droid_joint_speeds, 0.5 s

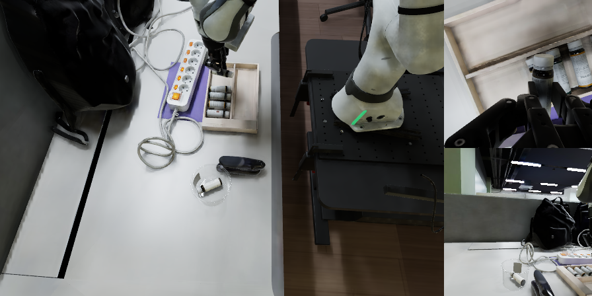R joints 11 14 -23 -138 11 142 -1, 439 -96 112, -16 4 -99, 34 94 -1, 22. Camera 383 585 875, 4 -45 -89, -100 -7 -1

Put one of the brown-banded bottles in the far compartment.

[-0.06, 0.14, 0.04, 0.03, 0.03, 0.10, -0.35, 1.00]
